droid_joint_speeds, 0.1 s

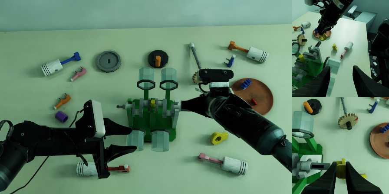R joints 34 90 -57 -26 40 52, 336 -156 166, 51 1 -86, -4 -100 -3, 15. L joints -15 73 -39 -73 57 100, 207 58 245, 14 -87 -46, -97 -21 11, 41. Camera 18 12 855, 44 0 -90, -2 -100 -1

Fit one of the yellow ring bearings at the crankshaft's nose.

[0.04, 0.12, -0.06, -0.06, 0.05, 0.08, 1.00, 0.00, 0.00, 0.00, 0.00, 0.00, 0.00, 0.59]
